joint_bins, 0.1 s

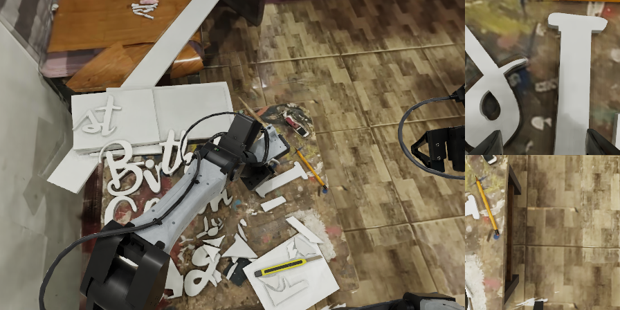R joints -12 77 99 -84 -7 -11, 277 -352 312, 48 1 -88, 0 -100 -1, 98. L joints -40 127 100 -33 18 22, 384 -76 75, 18 -54 -82, -93 -37 5, 46. Camera 91 54 800, 43 -7 -90, -17 -99 0

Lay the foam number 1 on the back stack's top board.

128 128 128 128 128 128 255 126 130 128 130 129 129 121
